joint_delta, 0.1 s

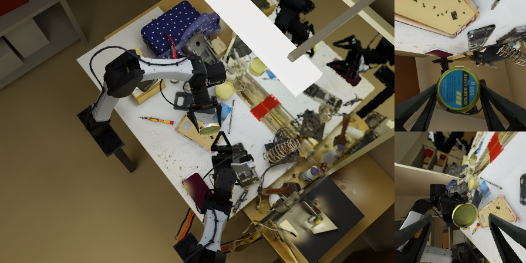R joints 35 78 26 37 -14 78, 300 -51 169, 64 73 -24, -4 -28 -96, 98. L joints -21 118 88 -60 63 -78, 307 33 135, -32 -83 -46, 88 -44 17, 76. Camera 22 -255 1338, 19 24 -95, 79 -62 0

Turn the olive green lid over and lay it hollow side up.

R521538486559529534500 L506518523506535459493
